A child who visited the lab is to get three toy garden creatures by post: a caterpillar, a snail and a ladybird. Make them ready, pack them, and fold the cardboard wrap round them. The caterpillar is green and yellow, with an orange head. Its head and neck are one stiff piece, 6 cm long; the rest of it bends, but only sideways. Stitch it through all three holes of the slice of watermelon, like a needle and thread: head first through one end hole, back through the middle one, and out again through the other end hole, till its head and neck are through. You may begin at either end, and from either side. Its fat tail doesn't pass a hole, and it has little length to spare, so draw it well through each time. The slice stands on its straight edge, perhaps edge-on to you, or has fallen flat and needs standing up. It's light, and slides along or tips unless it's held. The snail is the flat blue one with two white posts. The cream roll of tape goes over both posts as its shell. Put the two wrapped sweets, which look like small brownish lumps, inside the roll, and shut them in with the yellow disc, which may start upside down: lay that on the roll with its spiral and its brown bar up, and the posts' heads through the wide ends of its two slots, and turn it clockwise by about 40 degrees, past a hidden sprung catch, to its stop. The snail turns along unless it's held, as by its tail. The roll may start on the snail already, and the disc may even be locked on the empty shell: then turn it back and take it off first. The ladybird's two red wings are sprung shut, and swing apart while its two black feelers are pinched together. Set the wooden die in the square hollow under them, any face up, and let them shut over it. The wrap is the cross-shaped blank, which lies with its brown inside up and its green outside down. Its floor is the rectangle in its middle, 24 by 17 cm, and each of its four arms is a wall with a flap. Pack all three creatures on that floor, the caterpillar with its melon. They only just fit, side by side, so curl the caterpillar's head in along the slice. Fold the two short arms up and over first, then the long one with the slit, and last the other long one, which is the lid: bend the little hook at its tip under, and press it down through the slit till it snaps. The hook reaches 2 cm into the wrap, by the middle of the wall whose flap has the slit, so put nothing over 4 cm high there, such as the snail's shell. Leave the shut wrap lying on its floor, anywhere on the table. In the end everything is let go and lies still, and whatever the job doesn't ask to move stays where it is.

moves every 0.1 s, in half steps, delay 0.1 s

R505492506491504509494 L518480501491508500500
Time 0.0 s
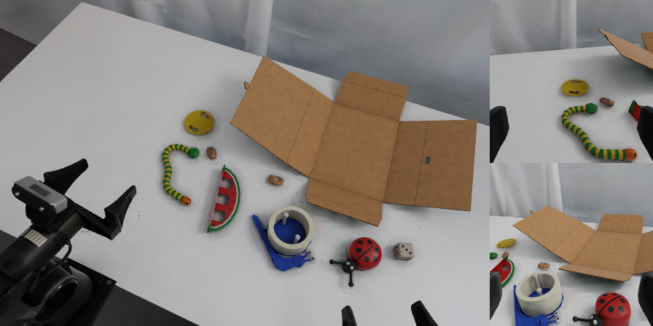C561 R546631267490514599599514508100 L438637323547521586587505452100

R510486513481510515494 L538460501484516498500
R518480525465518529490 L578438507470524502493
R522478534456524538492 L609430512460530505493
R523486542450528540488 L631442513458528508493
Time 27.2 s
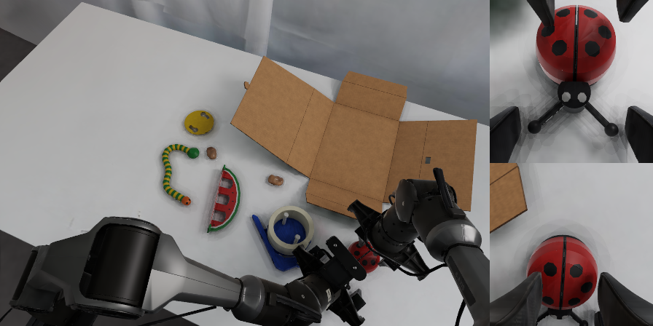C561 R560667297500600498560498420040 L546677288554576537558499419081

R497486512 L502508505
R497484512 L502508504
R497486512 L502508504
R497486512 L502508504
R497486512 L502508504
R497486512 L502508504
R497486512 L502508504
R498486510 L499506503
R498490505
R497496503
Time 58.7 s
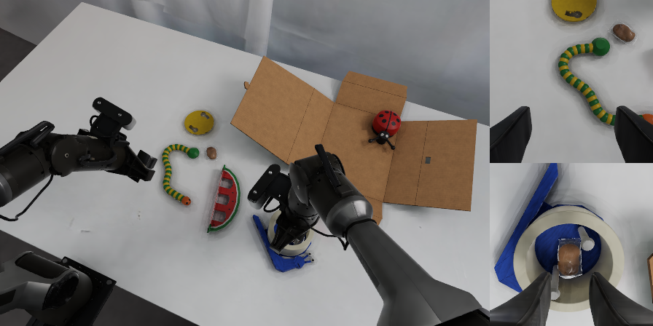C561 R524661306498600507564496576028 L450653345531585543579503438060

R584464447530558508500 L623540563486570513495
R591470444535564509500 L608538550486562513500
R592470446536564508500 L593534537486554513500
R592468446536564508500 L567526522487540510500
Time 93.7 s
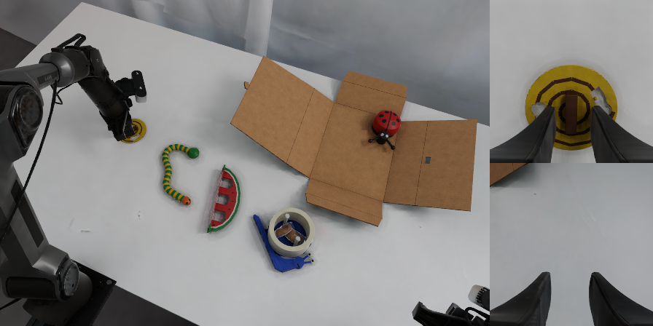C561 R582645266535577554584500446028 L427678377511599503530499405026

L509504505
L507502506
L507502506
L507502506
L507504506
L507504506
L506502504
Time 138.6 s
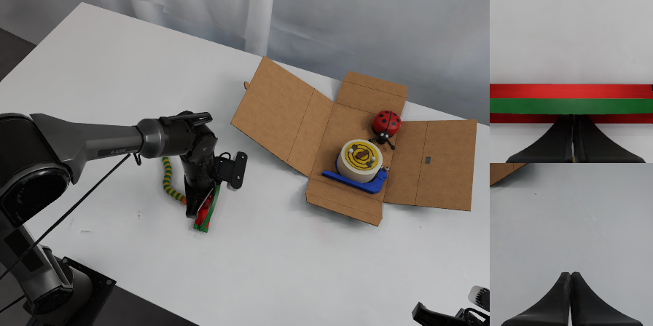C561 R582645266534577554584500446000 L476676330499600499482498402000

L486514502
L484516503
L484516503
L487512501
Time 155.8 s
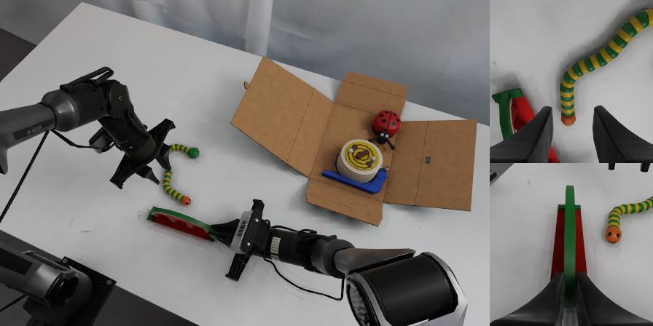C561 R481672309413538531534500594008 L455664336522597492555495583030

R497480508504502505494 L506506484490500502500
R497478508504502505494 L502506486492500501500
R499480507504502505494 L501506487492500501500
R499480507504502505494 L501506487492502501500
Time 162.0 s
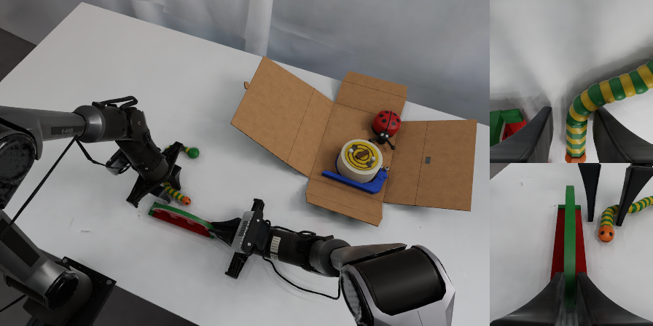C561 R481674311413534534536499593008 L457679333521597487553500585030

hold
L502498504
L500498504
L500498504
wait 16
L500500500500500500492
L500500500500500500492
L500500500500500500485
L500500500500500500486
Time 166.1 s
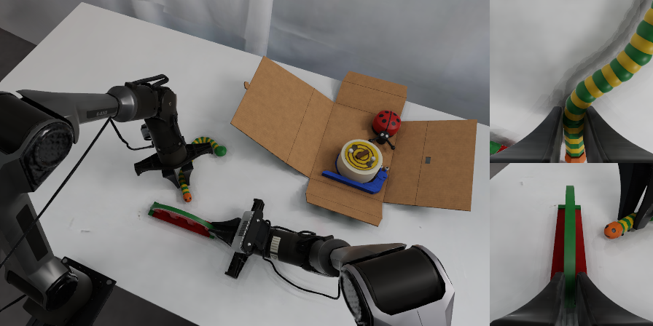C561 R481674311413534534536499593008 L464678340509597477597497523015

L500502500500564504490
L492504488498564505490
L487504482498566505490
L484504474498558505490
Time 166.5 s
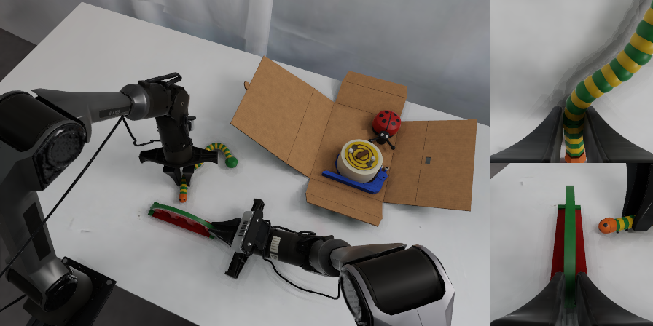C561 R481674311413534534536499593008 L464678339500597476599497488015

L481504467500552504490
L481502473498532505490
L488500488500518504490
L494500496501508502490
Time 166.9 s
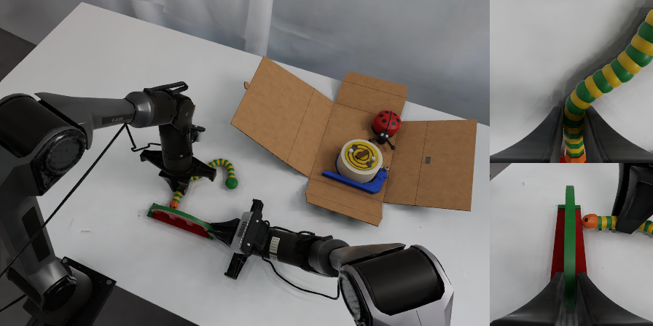C561 R480674311412534533535499594008 L462679335494597476595498468015

L495500498
L495500498
L495500498
L495500498
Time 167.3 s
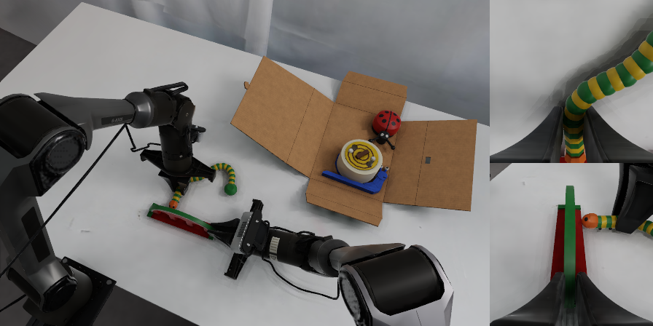C561 R480674311412534533535499594008 L462678335494597476594498467015

L495500498
L495500498
L495500498
L497500497
hold
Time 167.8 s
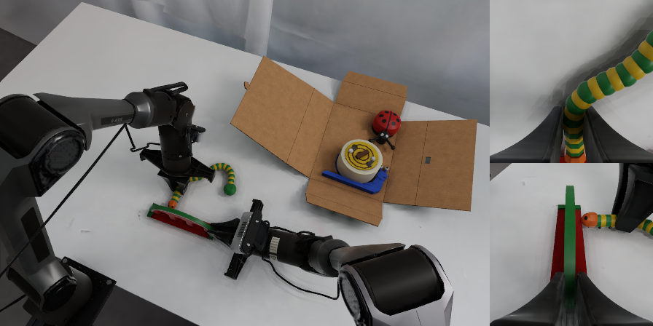C561 R480674311412534533535499594008 L461678335493597477594498466015

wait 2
R501506497
R500512496499498498494
R498512496
R498508496
R498506496
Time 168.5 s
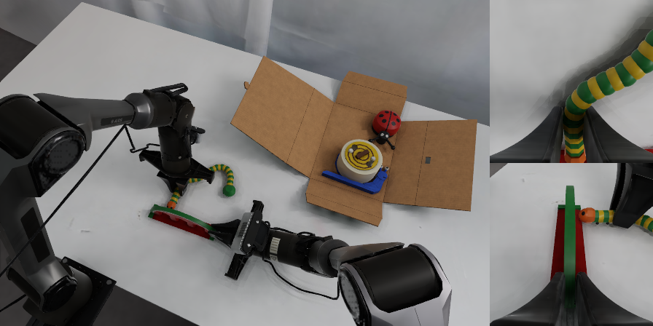C561 R480676310412535533535500594008 L461679335493597476594499466015

R497504497
R497502497
R496502495
R496502495
R498502495
R498502495
R498502495
R498502495
R496502495
R496502495
R498502495
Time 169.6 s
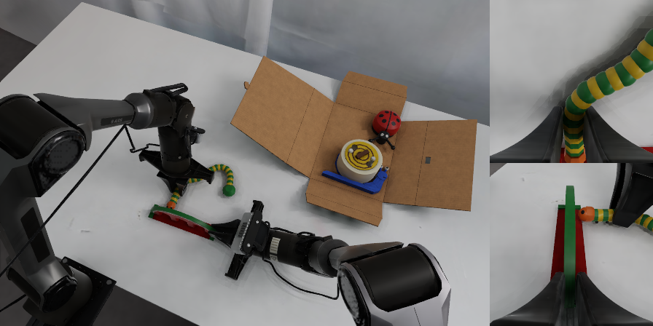C561 R480676311412535533535499594008 L461678335493597476594499466015

R498502495
R497502497
R497502497
R498502495
R498502496
R496502495 L500500496500502500490
R496502495 L501500493500504500490
R498502495 L499500487500506500490
R498502496 L497500484500508500490
R498502496 L491502475500506500490
R498502495 L489504470
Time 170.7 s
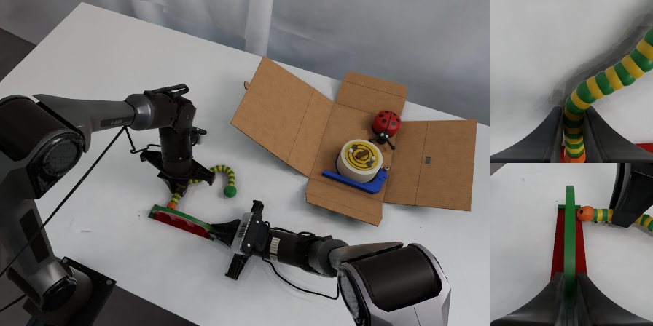C561 R480676311412535533535499594008 L461678333492597476593498463015

R496502495 L486504469
R498502495 L489504470
R498502496 L493504479
R496502495 L494504481
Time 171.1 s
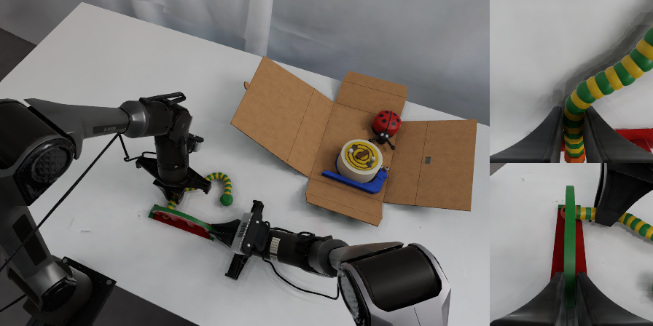C561 R480676311412535533535499594008 L459678329492597476592499462015

R498502496 L494504481
R498502495 L493504479
R498502495 L495504485
R498502495 L495506485
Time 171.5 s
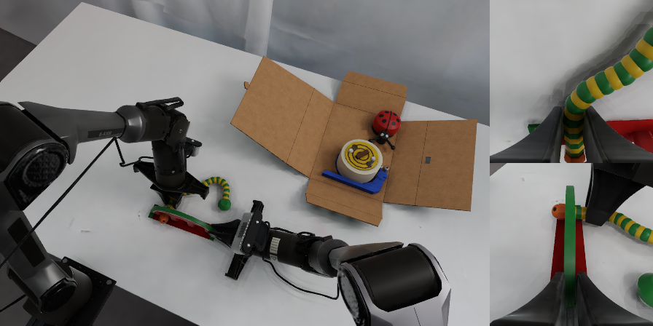C561 R480676311412535533535499594008 L458678326491597477592499461015

R498502496 L494508483
R497502497 L494508483
R498502496 L496506486
R498502496 L499504492
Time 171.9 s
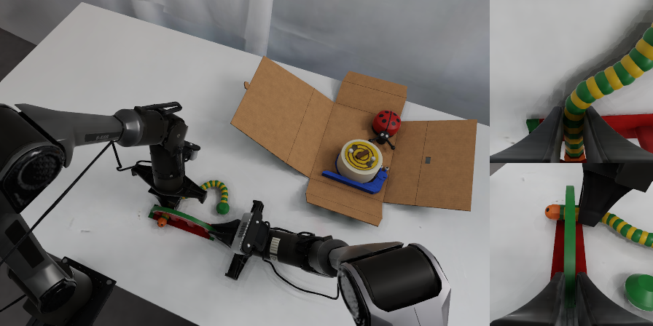C561 R480676311412535533535499594008 L458678325491597477592499460015

R498502496 L499504494500496500514
R498502496 L499504494500496500506
R498502496 L499504494
R498502496 L500504496
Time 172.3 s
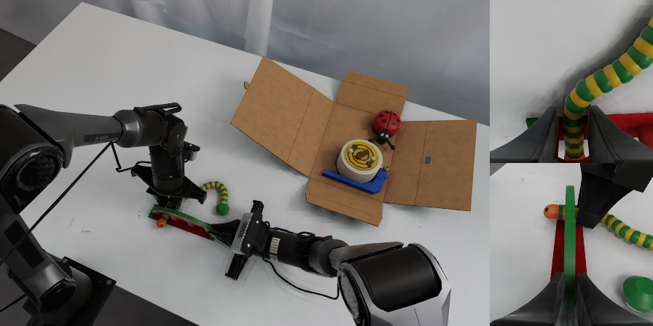C561 R480676311412535533535499594008 L458678324491597477592499460022

R497502497 L500504496
R498502496 L500504496
R498502496 L499504494
R498502496 L499504494
R497502497 L499504494
R498502496 L498504495
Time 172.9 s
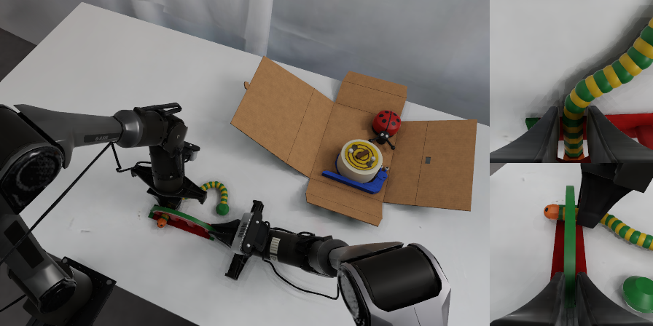C561 R480676311412535533535499594008 L458678324491597477592499461021

L498504496
L500504496
L501502497
hold
L498502496
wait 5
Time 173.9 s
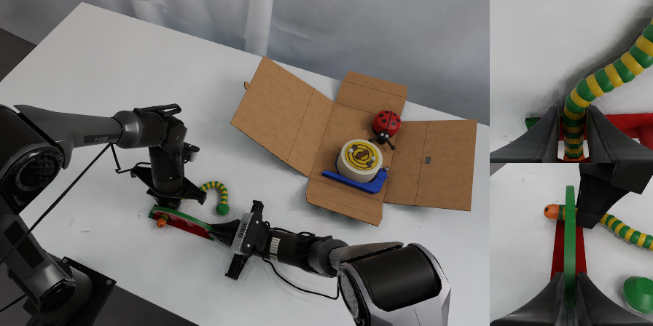C561 R480676311412535533535499594008 L457679324491597477592499461021

hold
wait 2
L501460508501500497500
L505420515503500497500
L502416504512500492500
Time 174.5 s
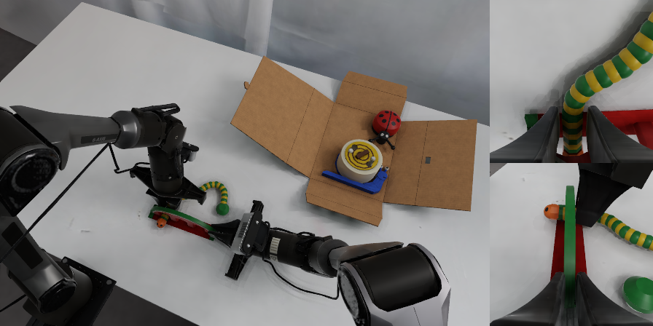C561 R480676311412535533535499594008 L458676324492597478592498461021

L497432493520500491500
L489464476531498491505
L484488464537496490505
L482500464544496487506
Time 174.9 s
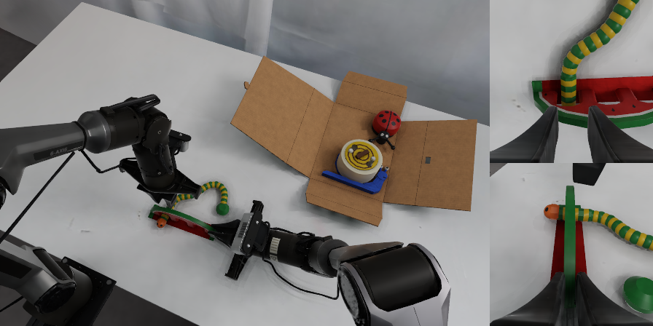C561 R480676311412535533535499594008 L457665321499599489593497463024

L483500466546496486500
L487506471544496487500
L489510476542496486500
L496542495528498490500
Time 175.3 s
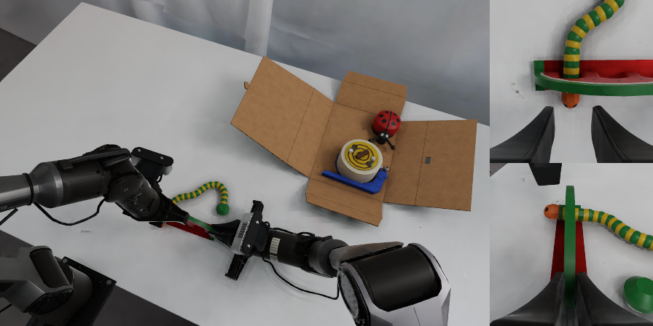C561 R480676310412535533535499594008 L454666314506599513594499465028

L502570510517498494500
L510570517508502499500
L509560516
L508536512
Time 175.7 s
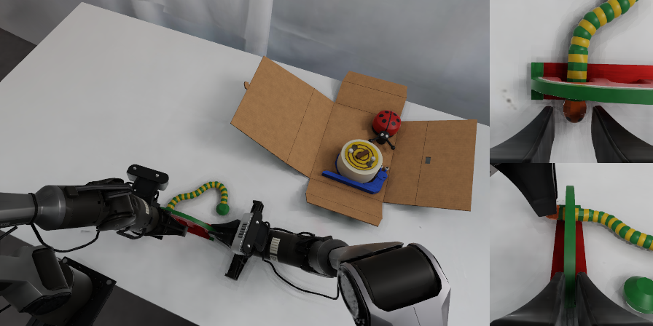C561 R480676310412535533535499594008 L453676314509597523595499467028

L503518507
L500508504
L497506503
L496506502
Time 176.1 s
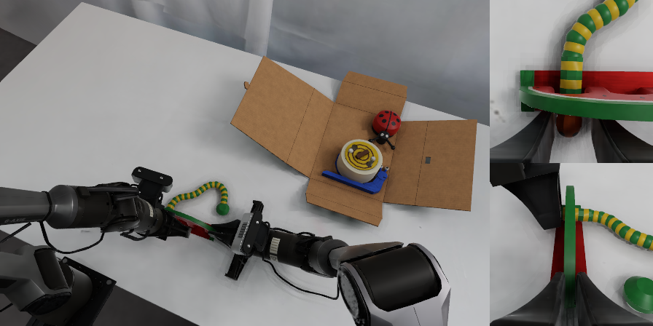C561 R480676310412535533535499594008 L455678315510597523594498467028

L496506502
L497506503
L497506503
L499506503
L499506503
L497506503
L499504503
L499504503
L497506503
L497506503
L499504503501504502492
L499504503501504502492
L496506502501504502485
L497504503501504502487
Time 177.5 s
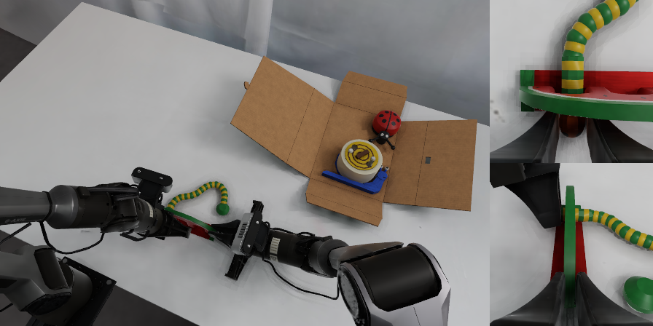C561 R480676310412535533535499594008 L455678315510597523594498467020

L497504503502504504489
L496504502500504504493
L496504502500504504493
L496504502500502504493
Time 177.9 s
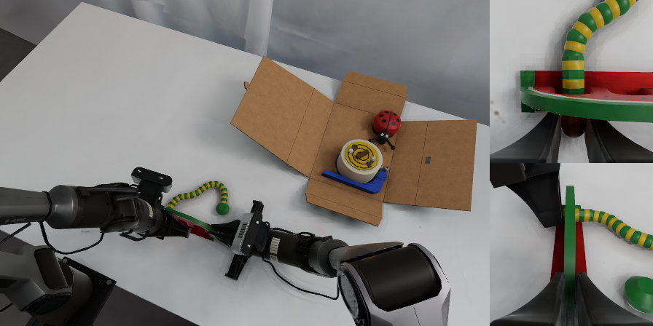C561 R480676310412535533535499594008 L454679315511597523594498467018

L498504501
L491500480499502503490
L482496460498500501490
L476498443
L476498436
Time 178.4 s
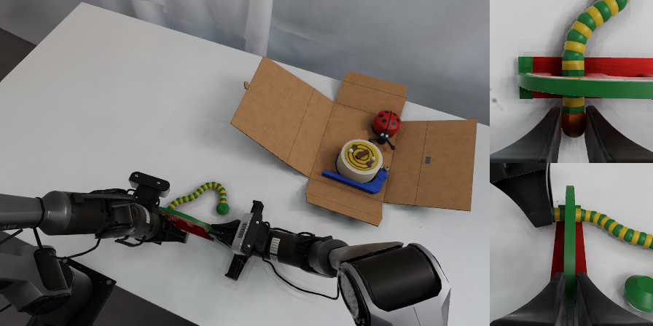C561 R480676310412535533535499594008 L453678311511597523594497466018

L478498442
L480498450
L487498471
L493498490
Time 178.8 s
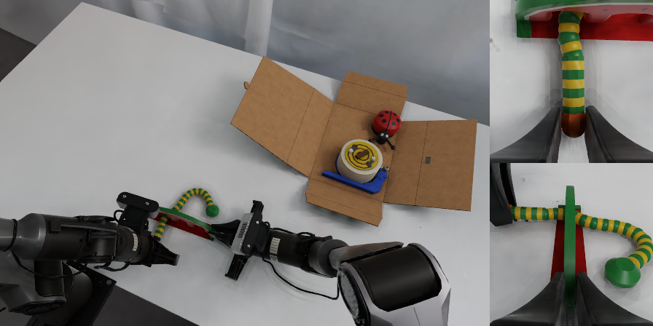C561 R480676310412535533535499594008 L450678301511597522595496468018

L496498502
L497498503
L498498505503504503490
L497498503503504503490
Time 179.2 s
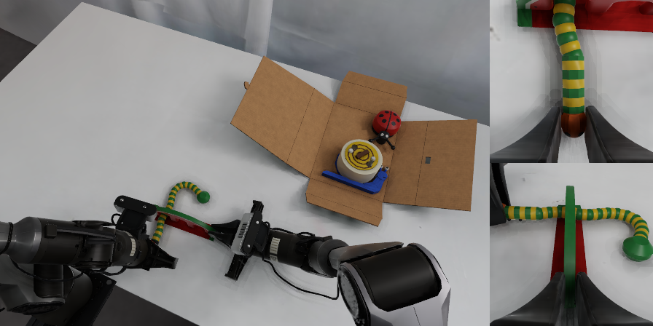C561 R480676310412535533535499594008 L450678300511597522595496469018

L497498503502504504514
L497498503502504504513
L498498505502504504508
L499500503
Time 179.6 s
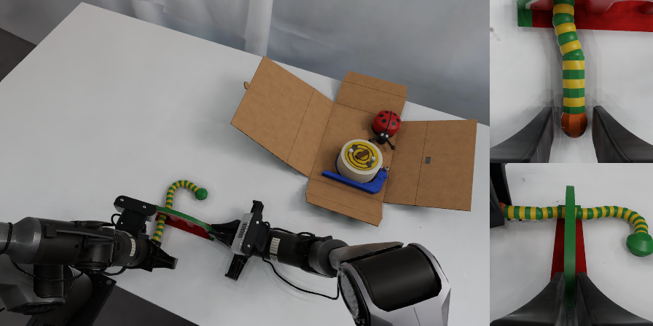C561 R480676310412535533535499594008 L450678300511597522595496468029

L499498503
hold
L502498514490504507500
L505498526477504513500
L509498531465506516500
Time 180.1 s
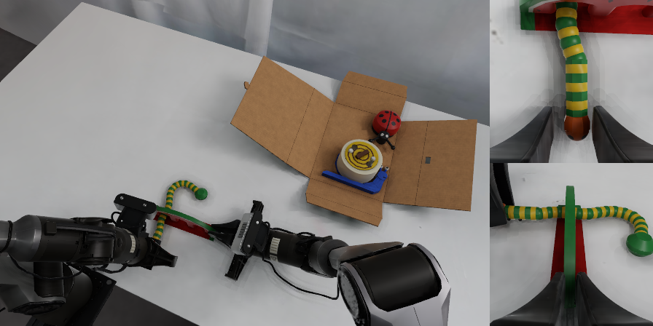C561 R480676310412535533535499594008 L450677302510598518595496469029

L510500528460508518500
L510504526458508519500
L511506524457508517500
L509508525457508517500
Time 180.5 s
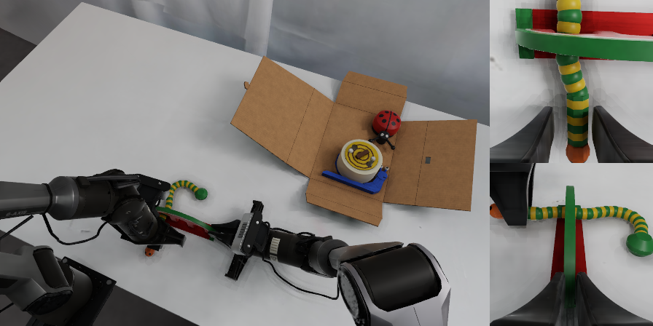C561 R480676310412535533535499594008 L451678307500600496595499468029

L509510525457506517500
L505508515470506511500
L502504505483504506500
L500502500493504503500
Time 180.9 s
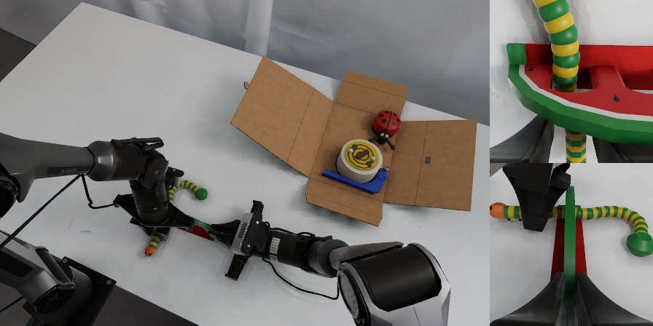C561 R480676310412535533535499594008 L452679310494598479595499468029

L500500500495504502500
hold
hold
hold
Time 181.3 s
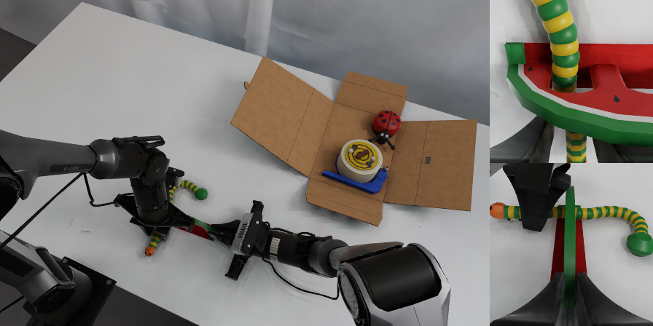C561 R480676310412535533535499594008 L452679309493597478594499467029

hold
hold
hold
hold
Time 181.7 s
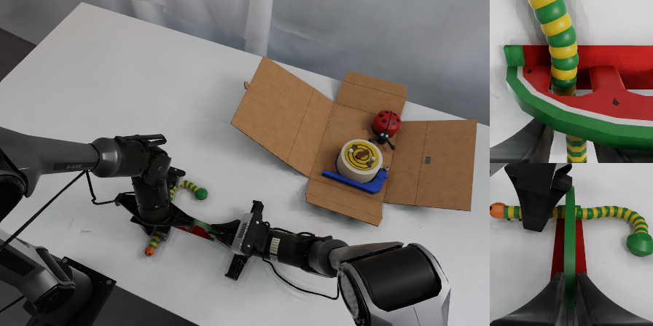C561 R480676310412535533535499594008 L452679310492597477594499466029

hold
hold
L500500500500500500492
L500500500500500500492
L500500500500500500485
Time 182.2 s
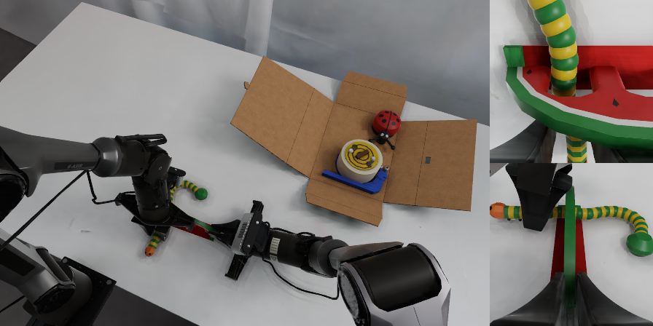C561 R480676310412535533535499594008 L452679310492597477594499466024

L500500500500500500486
L500500500500500500489
L500500500500500500490
L500500500502500499494
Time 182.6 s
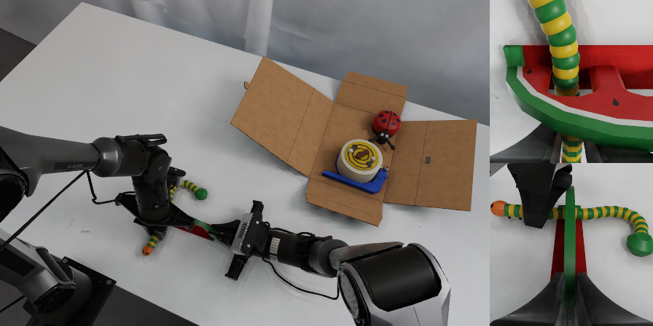C561 R480676310412535533535499594008 L452679310492597477594499466015

L500500500500500500494
L500500500500500500494
hold
L509498476502476499490
L521496453502454499490
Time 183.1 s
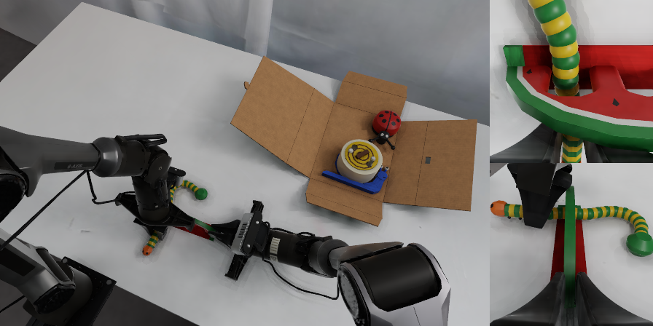C561 R480676310412535533535499594008 L453679309492597476594499467015

L528496435500436500490
L532496429501430497490
L533496432501428497490
L534496434501428497490
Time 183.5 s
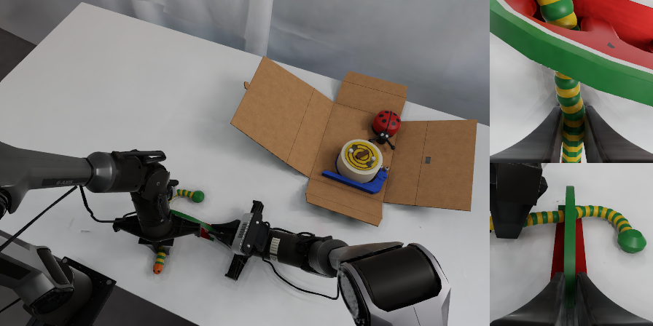C561 R480676310412535533535499594008 L457679298501597475600500503015

L534498443501428497490
L534498449501428497490
L534498454501426497490
L533498457502426499490
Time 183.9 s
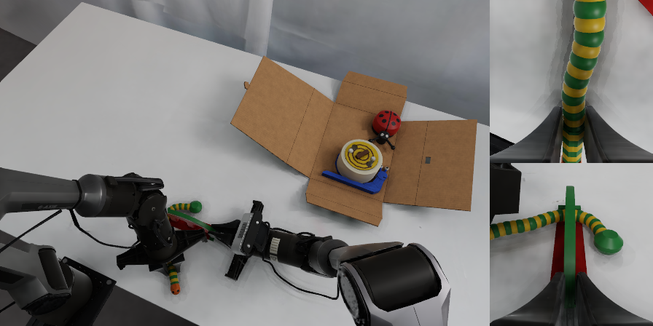C561 R480676310412535533535499594008 L463678290509597477593500536015

L530498460501426497490
L527500464501426497490
L508500488501426497490
L488502512501426497490
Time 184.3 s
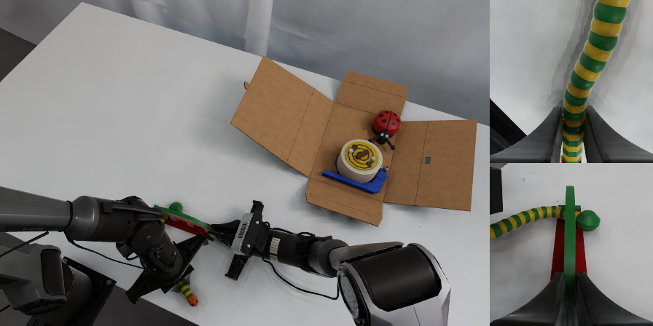C561 R480676310412535533535499594008 L467678283517597483572500570015

L470504531501428497490
L462504541501432497490
L469504529502456499490
L481502515502478499490
